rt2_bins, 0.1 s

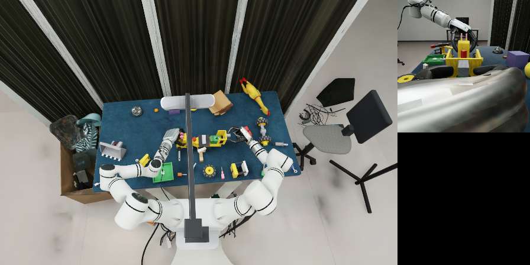R 434 -202 132, 3 100 3, 100 -3 0, 31, tips -6 89 124, -20 116 148, -18 82 83, -33 77 73, -53 77 67. L 440 58 100, 2 -69 -72, 100 2 1, 45, tips -4 88 142, 13 128 162, 19 77 104, 39 77 99, 54 76 80. Camera -154 7 1356, 45 -3 -89, -6 -100 0

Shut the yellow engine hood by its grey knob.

0 128 128 128 128 128 128 171 128 128 128 128 128 128 128 128 128 128 128 128 128 128 128 128 128 128 128 128 128 255 128 128 128 128 128 128 128 128 128 128 128 128 128 128 128
